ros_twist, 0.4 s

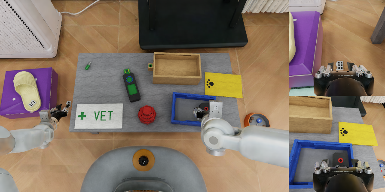R 408 -276 337, 53 -20 -83, -12 -98 16, 66. L 513 459 66, 71 1 -70, 1 -100 1, 42. Camera 155 -4 1198, 34 0 -94, -1 -100 0

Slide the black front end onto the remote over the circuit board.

right_twist: {linear: {x: 0.011, y: -0.005, z: -0.036}, angular: {x: 0.02, y: 0.01, z: -0.02}}
right_gripper: {position: 0.066}
left_twist: {linear: {x: 0.000, y: 0.000, z: 0.000}, angular: {x: 0.00, y: 0.00, z: 0.00}}
left_gripper: {position: 0.042}
